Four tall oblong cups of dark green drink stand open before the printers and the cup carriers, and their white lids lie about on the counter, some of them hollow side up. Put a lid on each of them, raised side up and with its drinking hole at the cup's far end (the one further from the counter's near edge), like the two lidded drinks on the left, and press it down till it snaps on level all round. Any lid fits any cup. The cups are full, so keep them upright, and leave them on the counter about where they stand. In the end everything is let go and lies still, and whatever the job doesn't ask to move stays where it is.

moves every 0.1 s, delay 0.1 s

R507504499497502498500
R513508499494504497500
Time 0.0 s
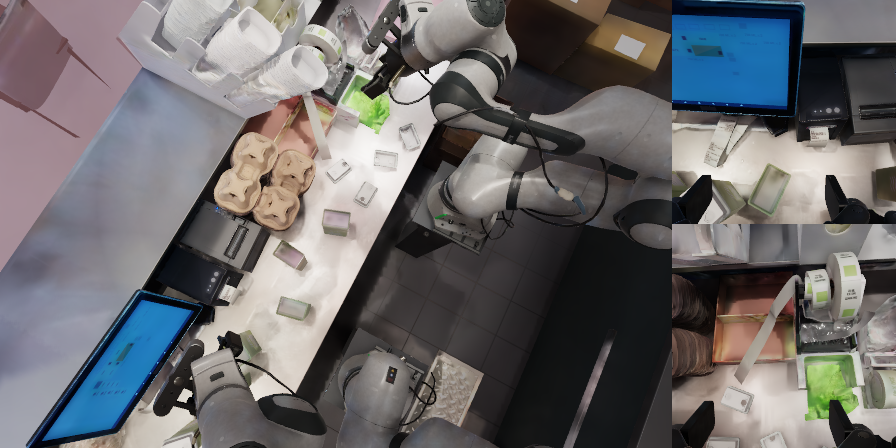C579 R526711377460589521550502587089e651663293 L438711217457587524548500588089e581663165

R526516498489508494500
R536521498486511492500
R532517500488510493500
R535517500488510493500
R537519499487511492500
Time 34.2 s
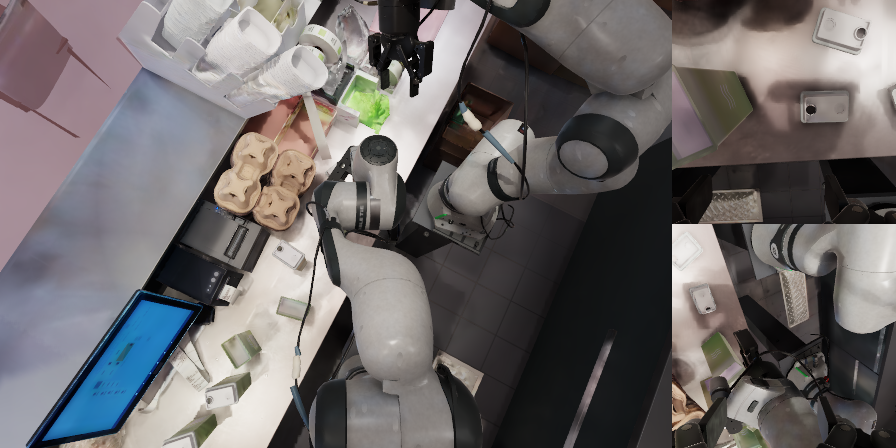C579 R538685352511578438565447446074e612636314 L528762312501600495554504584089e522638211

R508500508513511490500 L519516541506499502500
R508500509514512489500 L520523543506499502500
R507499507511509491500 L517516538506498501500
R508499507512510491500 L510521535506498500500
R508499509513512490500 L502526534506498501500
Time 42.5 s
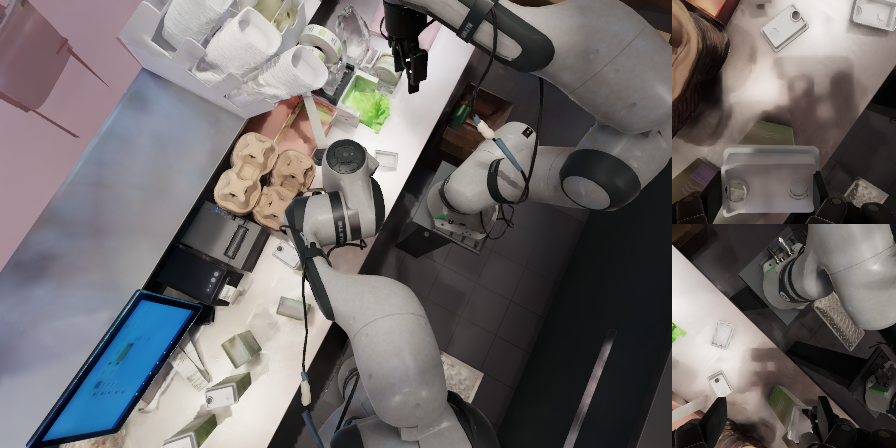C579 R542685358515592463527460412074e614638304 L507749306499600499600501504070e529635198

L494503476500512499490
L496502478500510499490
L498502479500509499490
L499502479500509499490
L499503479501509499490
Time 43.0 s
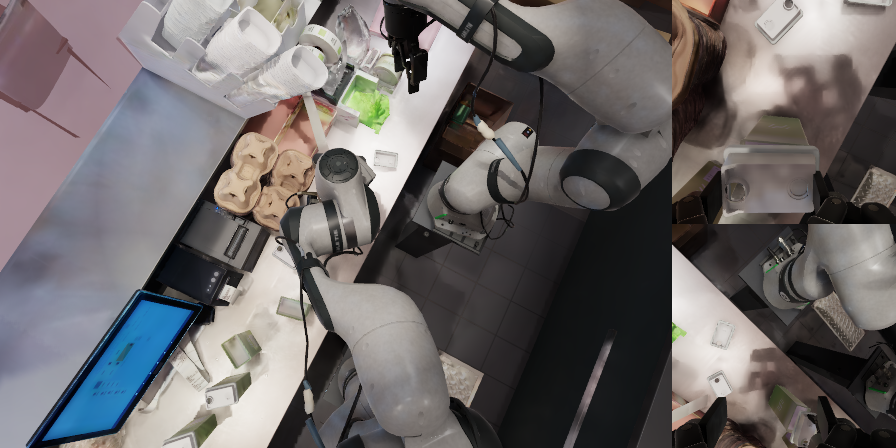C579 R542685358515592463527460412074e614638304 L504749303499600499600501494070e530635195

L499502480501508499490
L501502482501506499490
L502501484500504499490
L503501486500503499490
L504501487
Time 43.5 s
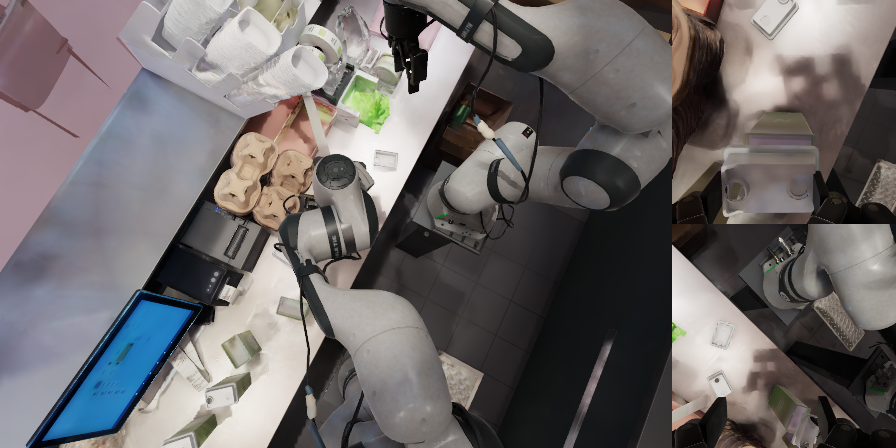C579 R542685358515592463527460412074e614638304 L503750301498600500599502487070e531635194

L504502487
L503502487
L503501488
L501500491
L500499495
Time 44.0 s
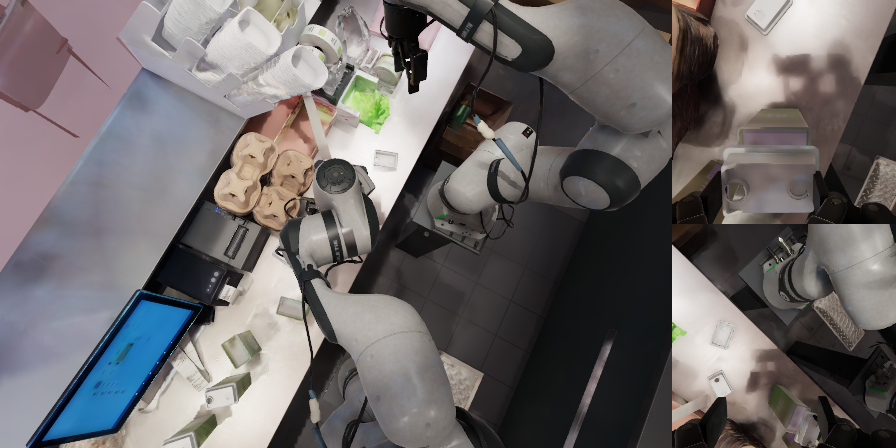C579 R542685358515592463527460412074e614638304 L504750298499600500599501486070e533635192

L500499498
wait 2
L500501502
L500501502
L500501502
L500501502
L500501502
L500501502
L500501502
L500504506
L500507510
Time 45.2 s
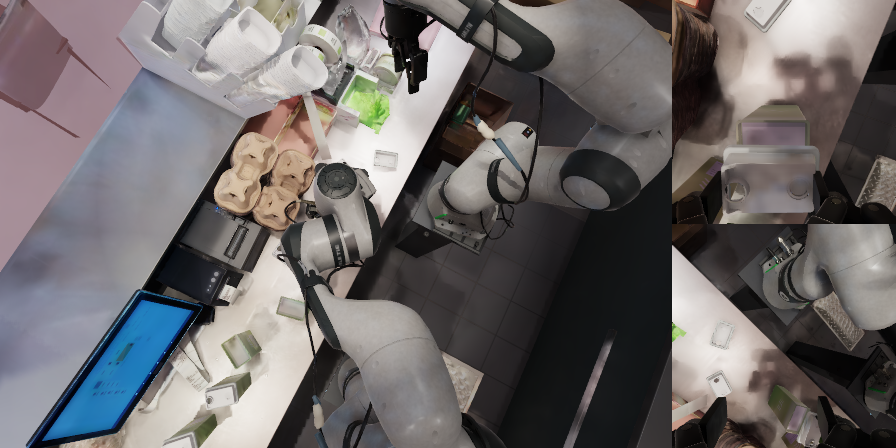C579 R542685358515592463527460412074e614638304 L504750297499600500599501485070e534635191

L500506511
L500508511499499500490
L499508509
L499509508
L498509507
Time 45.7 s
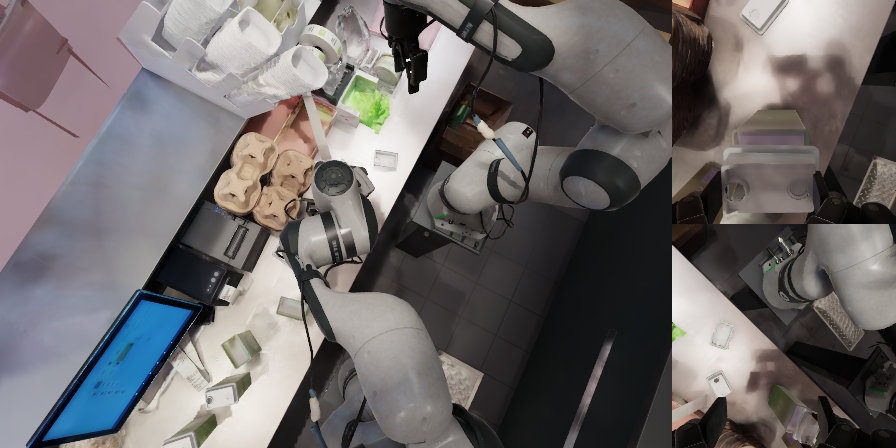C579 R542685358515592463527460412074e614638304 L504753299501600500599498485070e531635194

L498509506
L498509505499499503490
L498507504499499503490
L498504504499499503490
L498502503499498502490
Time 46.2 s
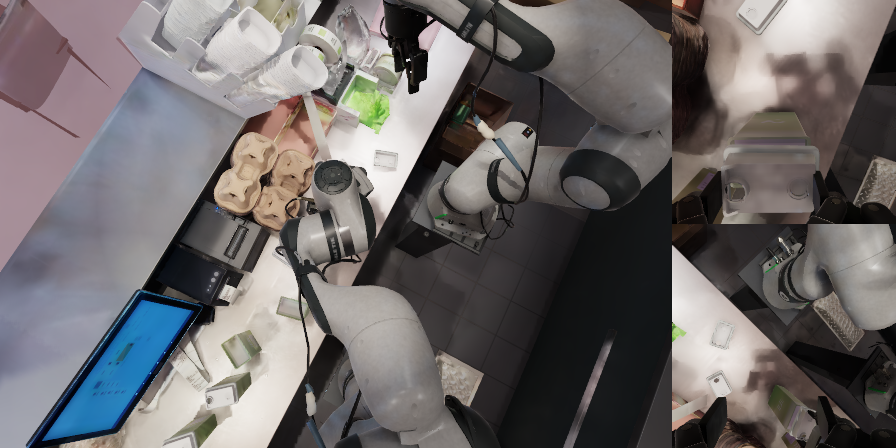C579 R542685358515592463527460412074e614638304 L504756300502600499599498485070e530635196

L497500503499498503490
L497499503500498503490
L498499503
L499499503
L499500502
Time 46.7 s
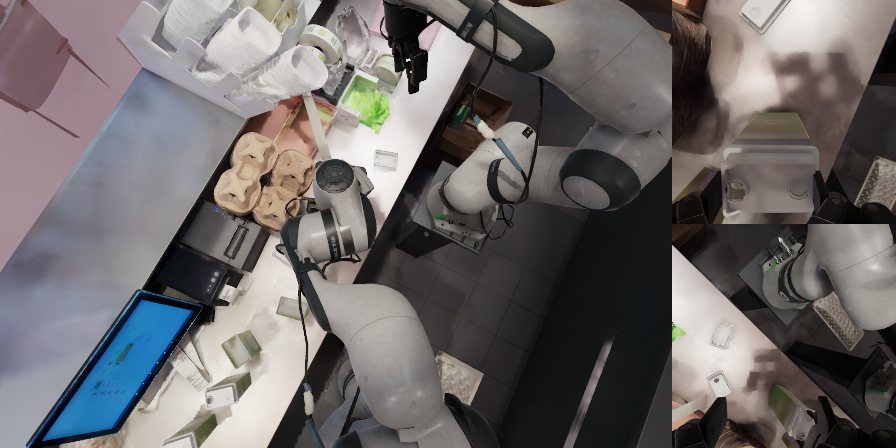C579 R542685358515592463527460412074e614638304 L504756300500600499599500486070e529635197

hold
hold
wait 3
L500502500
L500505500
L500507500
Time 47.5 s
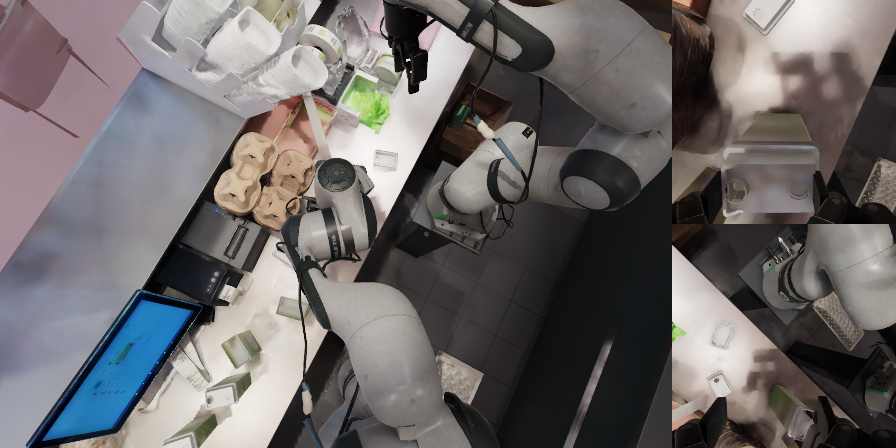C579 R542685358515592463527460412074e614638304 L504756301499600499599501486070e529635198

L500509499
L500510499
L500511498
L501517495498500499490
L502524493497500498490
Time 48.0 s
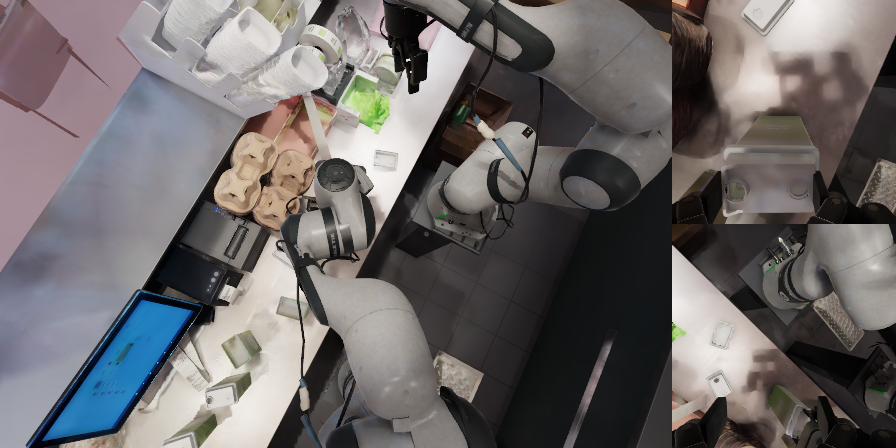C579 R542685358515592463527460412074e614638304 L504759301500600499599500486070e528635199

L501530491497500497490
L502536489496500497490
L502536489496500497490
L502531488496500497490
L502532487496500497490
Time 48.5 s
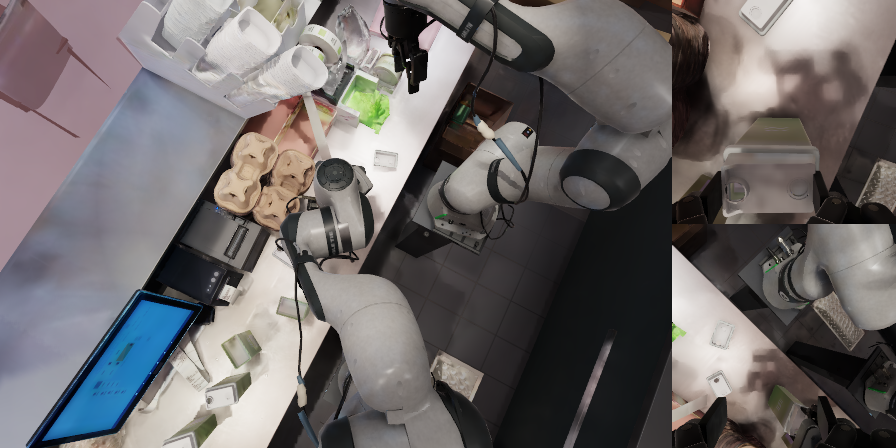C579 R542685358515592463527460412074e614638304 L504761302500600498599500486070e526635201

L502532486496500497490
L502532486496500497490
L501516490498500498490
L500501493499500500490
L500501493
L500502492
L500502492
L500502492
L500502492
L500502492
L500502492
L500502492
L500502492
L500502493
L500502495
L500502497
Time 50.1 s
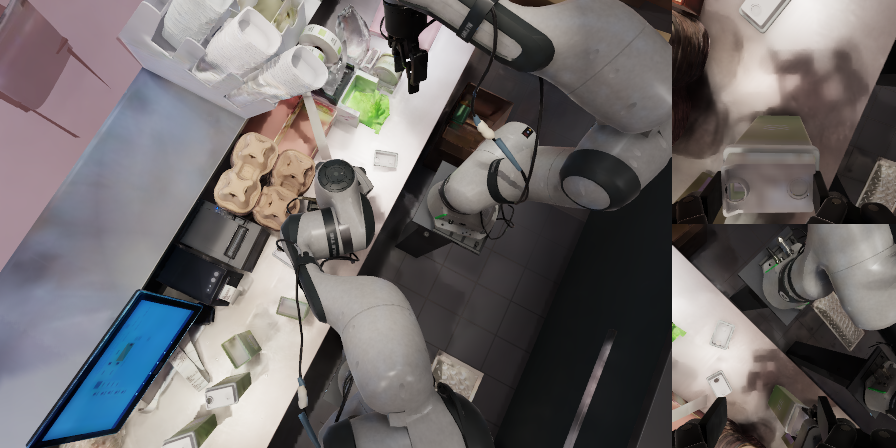C579 R542685358515592463527460412074e614638304 L504761301499600498599500486070e527635200

L500502498
L500502498
L500502498
L500502498
L500502498
L500502498
L500502498
L500502498
L500502498
L500502498
L500501498500500499519
L500501498500500499519
L500500498500500499519
L500497501500500499512
